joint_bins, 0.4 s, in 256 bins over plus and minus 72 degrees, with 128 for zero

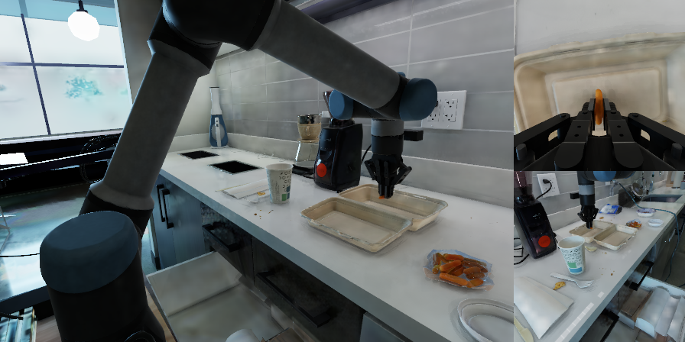R joints -196 -62 86 -118 -89 -7, 683 -51 64, 6 -1 -100, -15 -99 0, 8. Camera -17 -426 316, 57 79 -24, 80 -60 -5

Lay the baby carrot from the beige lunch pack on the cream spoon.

136 118 138 130 124 190 1
